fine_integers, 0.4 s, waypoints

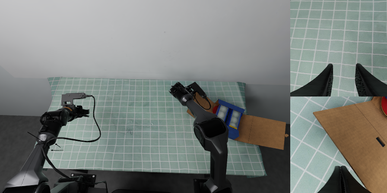R 460 -247 82, 28 -45 -85, -86 -51 -1, 0. L 326 336 184, 58 12 -81, 11 -99 -6, 29. Camera -7 -4 911, 50 1 -87, 3 -100 0
45985,-24702,8213,24280,-13864,6960,0,32576,33633,18439,-28984,-1374,-9367,2882

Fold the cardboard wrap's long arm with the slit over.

44517,-29228,10361,24220,-13770,6890,0,32602,33621,18437,-28986,-1379,-9381,2984
